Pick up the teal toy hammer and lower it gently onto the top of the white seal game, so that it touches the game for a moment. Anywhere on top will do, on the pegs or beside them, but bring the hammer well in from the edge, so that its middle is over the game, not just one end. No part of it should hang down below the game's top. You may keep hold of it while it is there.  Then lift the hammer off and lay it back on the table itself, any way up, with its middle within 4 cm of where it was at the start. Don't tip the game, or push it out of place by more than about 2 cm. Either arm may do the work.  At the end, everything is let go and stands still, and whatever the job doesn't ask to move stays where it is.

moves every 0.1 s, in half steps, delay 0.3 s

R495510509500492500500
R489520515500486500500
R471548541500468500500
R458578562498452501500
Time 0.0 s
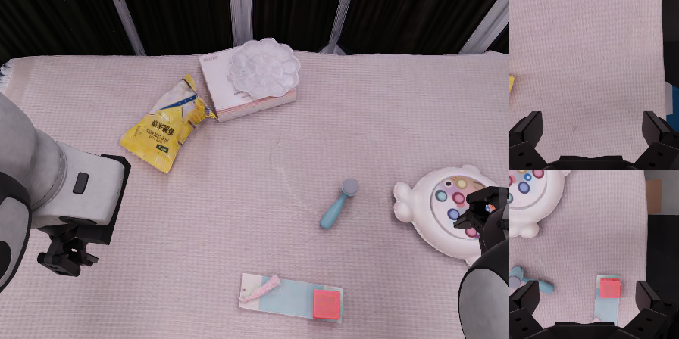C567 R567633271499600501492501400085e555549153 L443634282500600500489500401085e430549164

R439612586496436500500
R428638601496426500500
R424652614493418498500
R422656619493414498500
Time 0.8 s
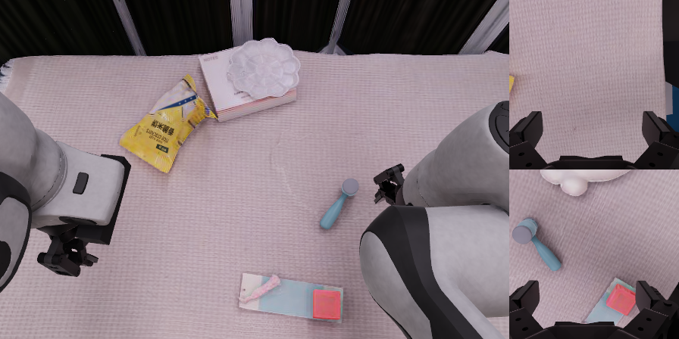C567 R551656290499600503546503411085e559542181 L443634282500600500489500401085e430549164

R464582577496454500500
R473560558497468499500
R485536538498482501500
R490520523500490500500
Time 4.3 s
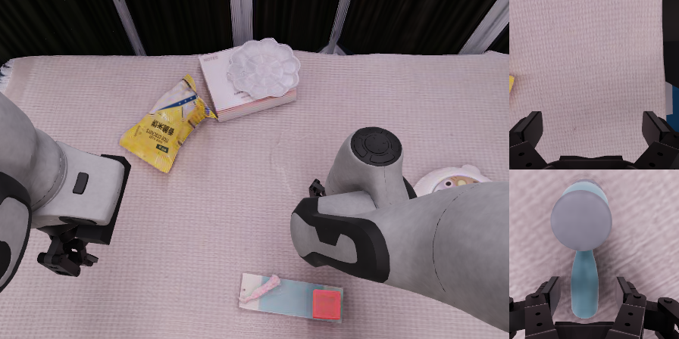C567 R539705307500600499582500443045e551555234 L443634282500600500489500401085e430549164

R495496504500502500476
R495486504500502500476
R495454504500502500476
R496422501
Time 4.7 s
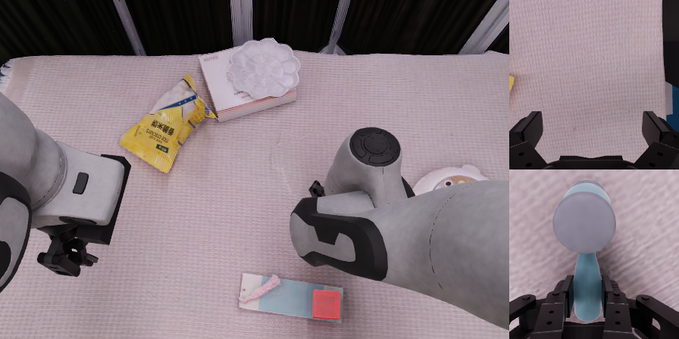C567 R538705308500600499582500443024e551555234 L443634282500600500489500401085e430549164

R499388496
R500366489
R512370487
R523384482
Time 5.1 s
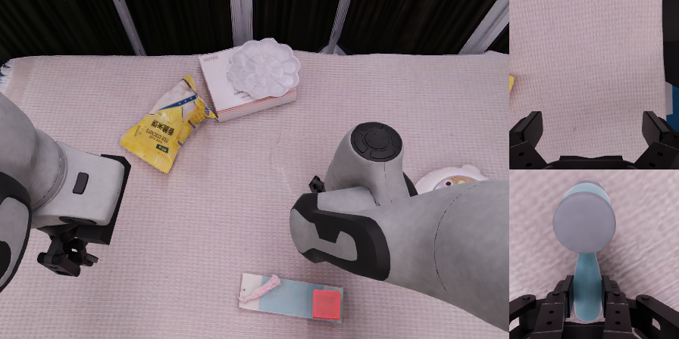C567 R538701310499600501582501443024e551554232 L443634282500600500489500401085e430549164

R531422479
R537454479
R530480477
R521494477494500500490
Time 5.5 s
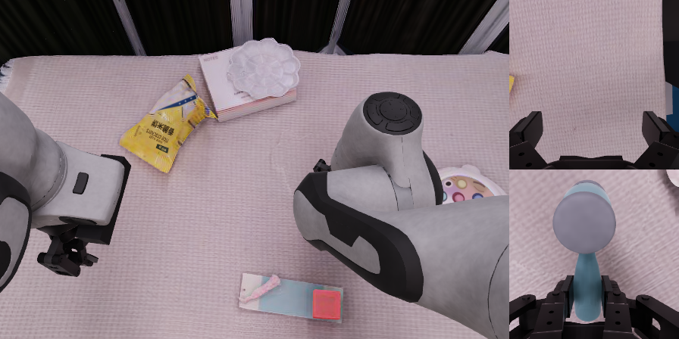C567 R539684311499600502582502442024e553548221 L443634282500600500489500401085e430549164

R512498476494500500490
R508496477
R507494480
R507494480
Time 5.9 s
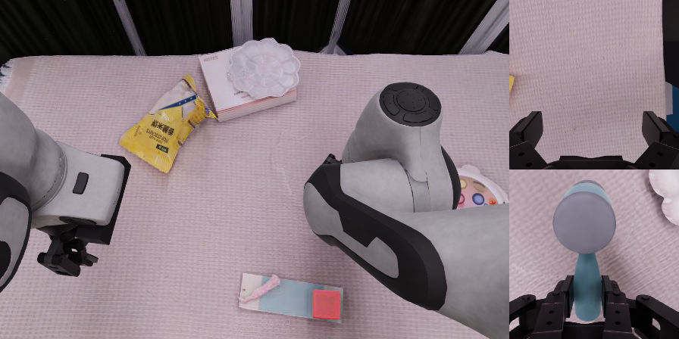C567 R542680311500600502581501442024e554546218 L443634282500600500489500401085e430549164

R506492483
R506492487
R501494491
R499496496
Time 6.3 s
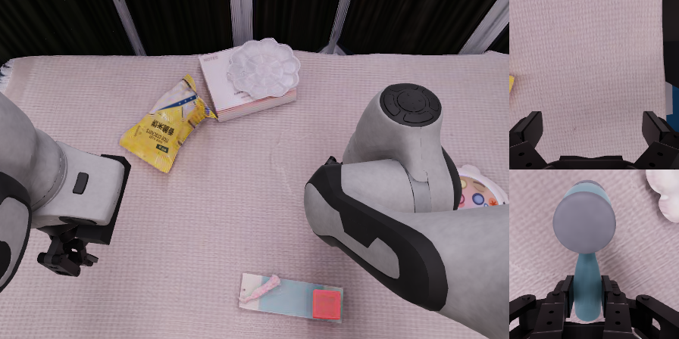C567 R543681310500600500581500442024e555546217 L443634282500600500489500401085e430549164

R497498497
hold
R496502501
R496502501
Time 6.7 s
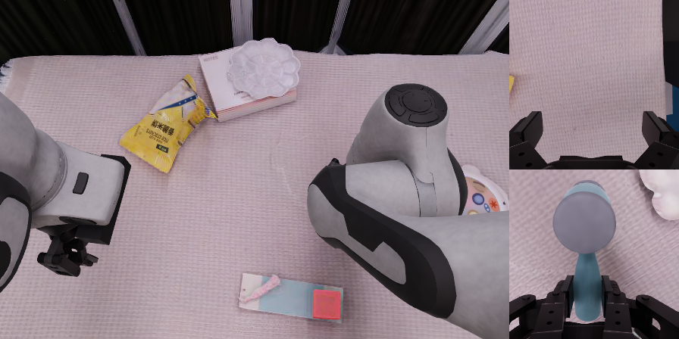C567 R543679308500600499581500442024e555546216 L443634282500600500489500401085e430549164

hold
hold
hold
hold
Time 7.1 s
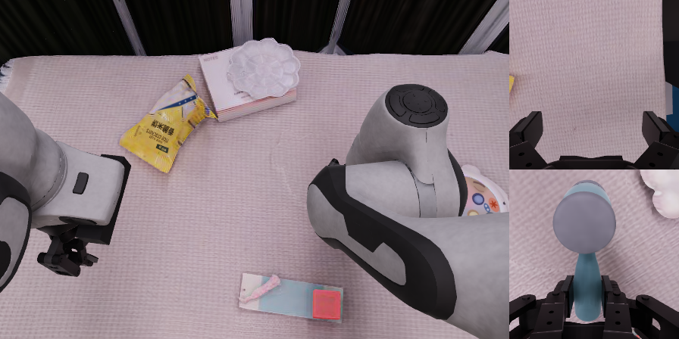C567 R543679308499600499581500442024e555546216 L443634282500600500489500401085e430549164

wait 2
R513502501
R528502500
R568502497
R603500494
R646498488
R672496484
R684494481
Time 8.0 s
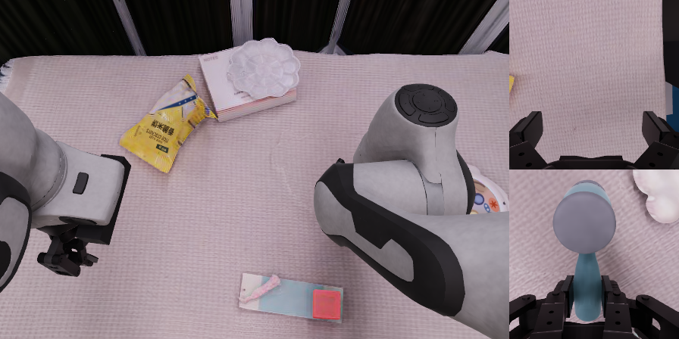C567 R549680308499600499581500442024e557546215 L443634282500600500489500401085e430549164

R686494480
R667502481
R651512485
R616524495
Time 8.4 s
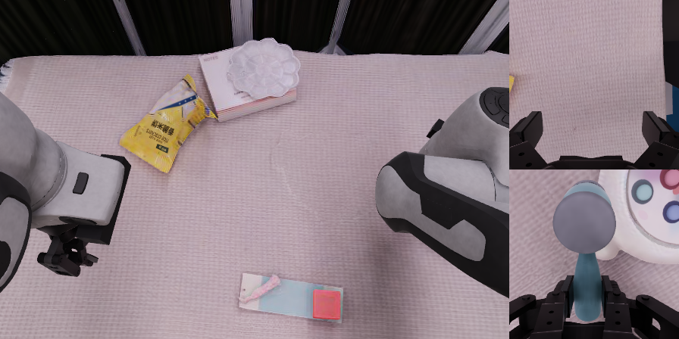C567 R577680306499600499581500441024e562545215 L443634282500600500489500401085e430549164

R590536505
R557544514
R538548519
R523542521
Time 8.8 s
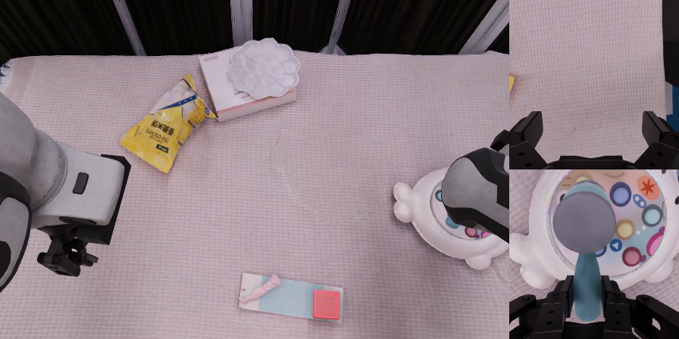C567 R598681301498600499581501441024e566546216 L443634282500600500489500401085e430549164

R519536521
R516528519
R516522519505498496490
R514520520505498496490
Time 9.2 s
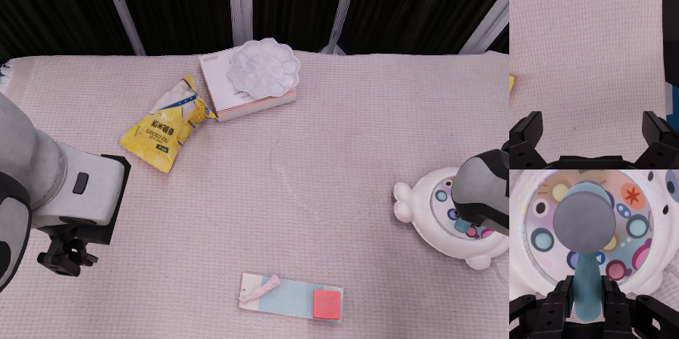C567 R601686301498600498581500441024e568548220 L443634282500600500489500401085e430549164

R514520518
R511522517
R511522517
R511524517
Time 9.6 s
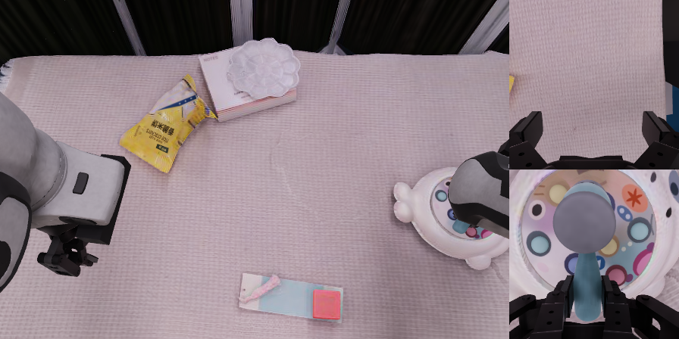C567 R602688302498600498581500442024e568549222 L443634282500600500489500401085e430549164

R511524517
R511522517
R509522518
R509518518
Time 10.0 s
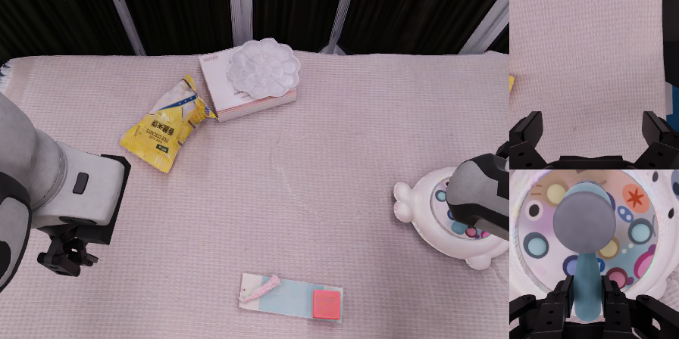C567 R602690301498600498581500442024e569549223 L443634282500600500489500401085e430549164

R509514518
R509512518
R509510518
R508510516
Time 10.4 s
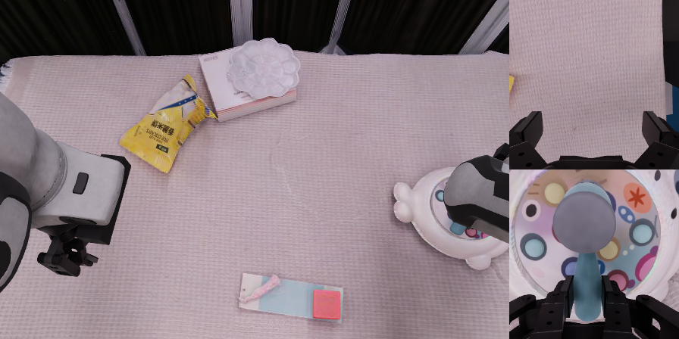C567 R602691301498600498581500442024e569550224 L443634282500600500489500401085e430549164

R506508510
R504506505
hold
hold
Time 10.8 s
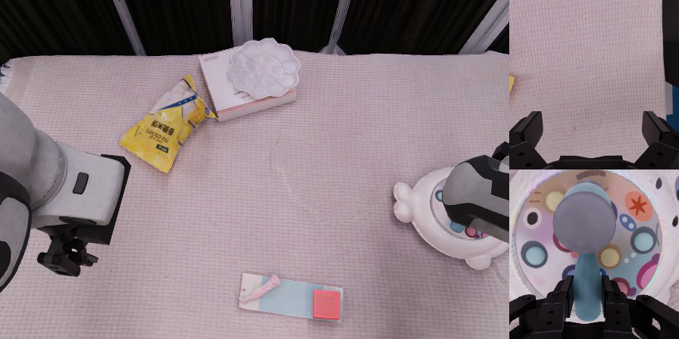C567 R603692303499600500582500442024e569550225 L443634282500600500489500401085e430549164

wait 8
R499484496
R499470496
R484444498
R467420498
R418412498
R371414499
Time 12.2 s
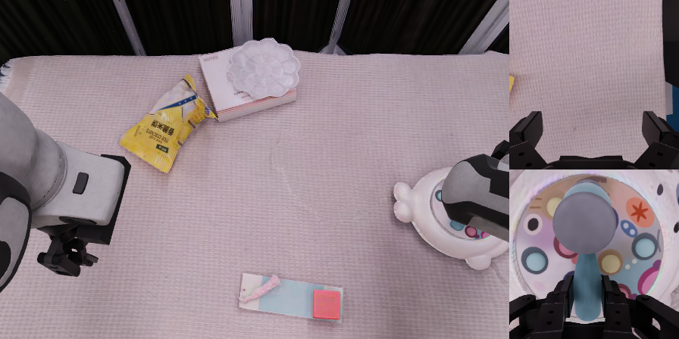C567 R603692304500600500582501442024e568550225 L443634282500600500489500401085e430549164

R330436498
R308456494
R305476491496502495490
R311486491496502495490
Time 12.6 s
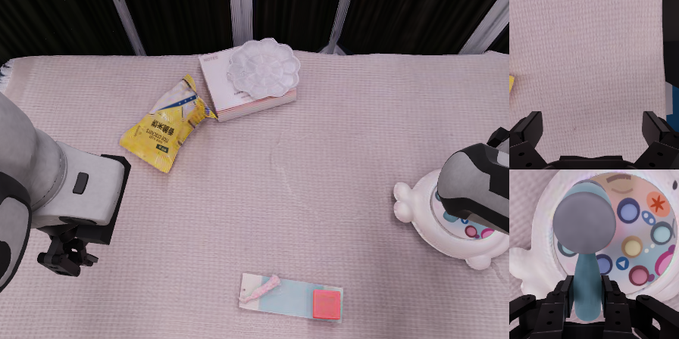C567 R590682307498600501582503442024e565547219 L443634282500600500489500401085e430549164

R325510492496502495490
R334530494498502494490
R370564498498502494490
R401594505500502494490
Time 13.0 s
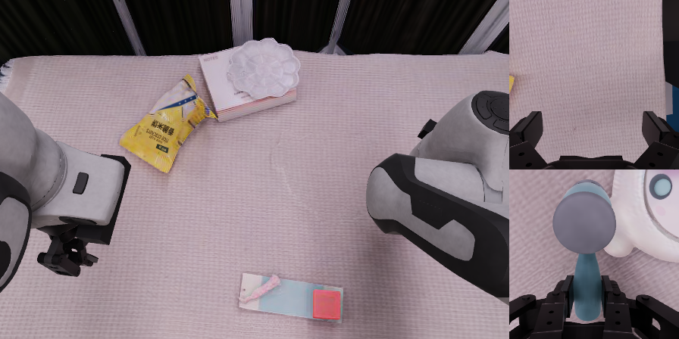C567 R558681308497600500582503442024e559546216 L443634282500600500489500401085e430549164

R443604508500502494490
R472602511500502494490
R489578515502502493490
R495556521502500495490
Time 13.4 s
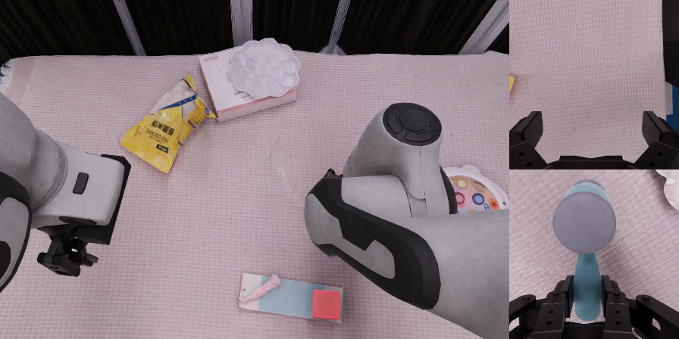C567 R541689306497600499582502442024e554548221 L443634282500600500489500401085e430549164

R495534521504500494490
R495522521
R497514519
R496512517
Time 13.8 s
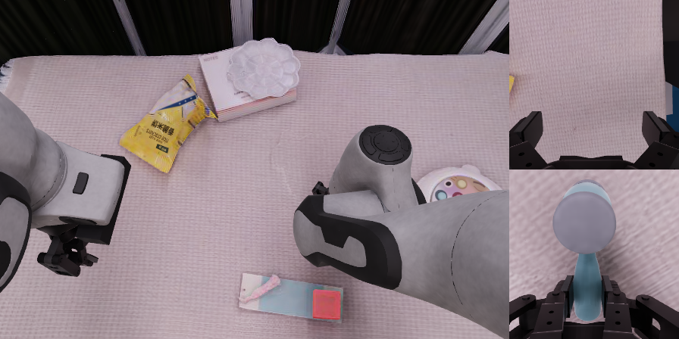C567 R539701305498600498581501442024e553553230 L443634282500600500489500401085e430549164

R496510517
R495510515
R497506514
R497504514
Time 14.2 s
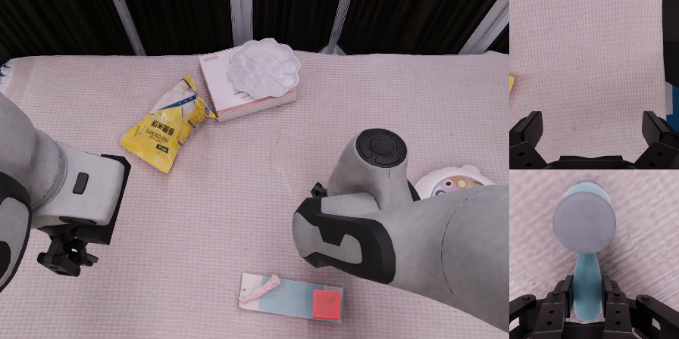C567 R539704306498600498581501442024e552554233 L443634282500600500489500401085e430549164

R497502514
R497502514
R497502514
R497502514
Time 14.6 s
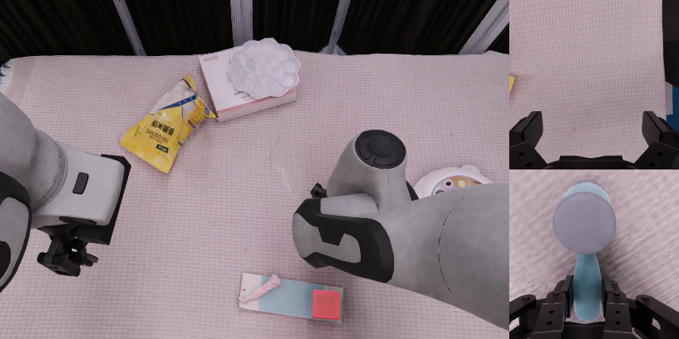C567 R539705306498600498581501442024e552555234 L443634282500600500489500401085e430549164

R496502512
R497500508
R498500505
hold
hold
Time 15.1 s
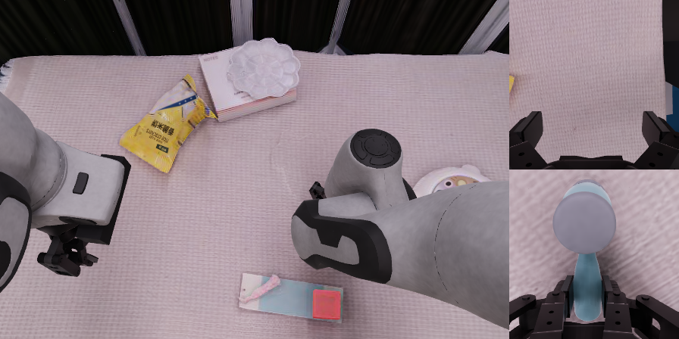C567 R538705307500600500581500442024e552555234 L443634282500600500489500401085e430549164

hold
hold
R502500499498500501534
R502498499498500501534
R502488499498500501534
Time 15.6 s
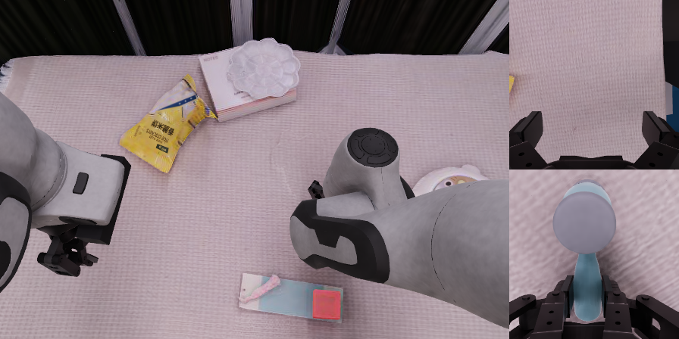C567 R538705308500600500581500442024e551556234 L443634282500600500489500401085e430549164

R501476497498500501527
R501446497498500501518
R502416495498500501510
R503382490498500501529
